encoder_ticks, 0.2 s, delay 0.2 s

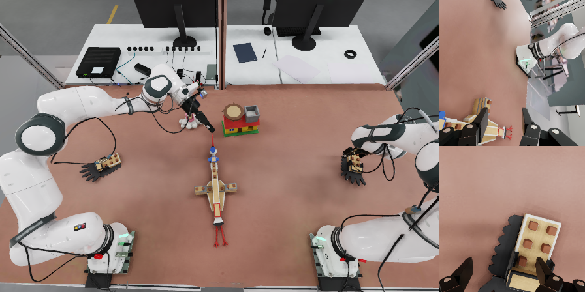R joints -1 11 -22 -144 7 153 -31, 420 -721 73, -1 -1 -100, 2 -100 1, 83. L joints 19 51 -64 -92 -18 110 31, 452 45 301, -60 -66 -46, -52 -11 85, 46. Camera 1 -1 1046, 44 1 -90, 1 -100 -1
2033,2170,1797,408,2130,3794,1696,83,2267,2629,1320,1002,1843,3299,2400,46

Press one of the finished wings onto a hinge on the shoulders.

1988,2259,1789,517,2211,3761,1757,83,2267,2629,1320,1002,1843,3299,2400,47
